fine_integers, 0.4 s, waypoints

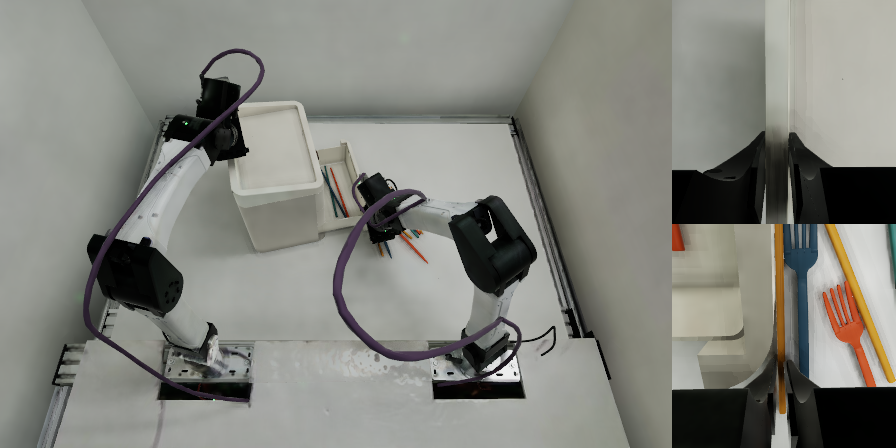R 321 -99 17, 39 9 -92, 25 -97 1, 4. L 415 254 262, 69 18 -70, 25 -97 0, 15. Camera -175 12 950, 50 0 -87, 1 -100 0
32055,-9920,1678,-30125,-3833,-6328,442,41471,25439,26214,-27849,-3548,-11655,1540

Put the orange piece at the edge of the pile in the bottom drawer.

32186,-10966,4504,-30110,-3838,-6207,0,41591,25361,25634,-27979,-3595,-11329,0
